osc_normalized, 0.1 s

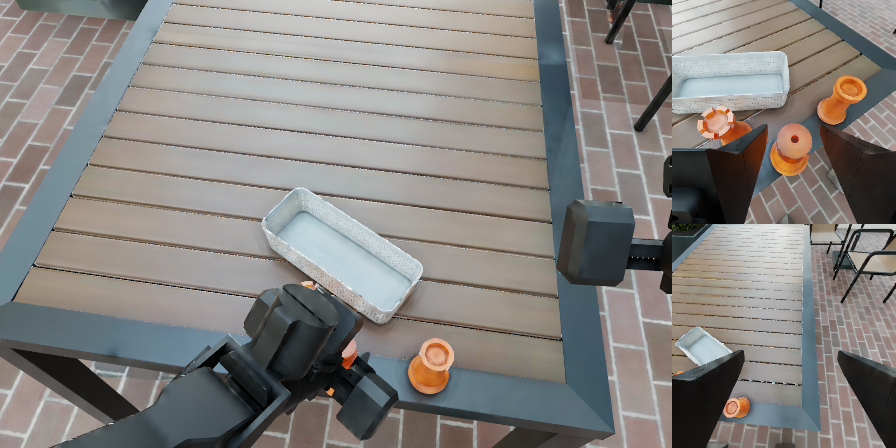R 351 -244 341, 77 1 -64, 1 -100 0, 86. L 305 11 119, 56 -44 -70, -62 -79 0, 48. Camera 74 7 728, 55 4 -83, 7 -100 0

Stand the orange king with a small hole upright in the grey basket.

[0.000, 0.000, 0.000, 0.000, 0.000, 0.000, -1.00, 0.001, 0.001, 0.002, 0.000, 0.000, 0.000, 0.71]
